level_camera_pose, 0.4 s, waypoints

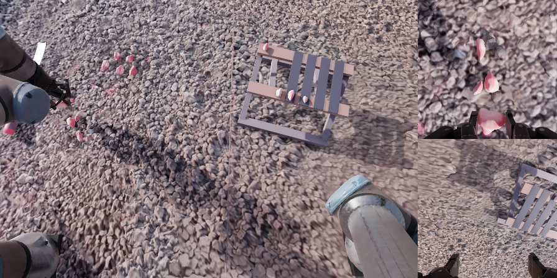R 523 346 332, -4 88 47, -100 -1 -5, 87. L -461 696 374, 0 100 0, -95 0 -32, 38. Camera 764, 1 94 34, 100 -1 0
R631586333496588547400499495087 L385674344500600500405500468038

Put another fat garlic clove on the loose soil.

R631586333496588547400499495088 L403675372500600500405500468000
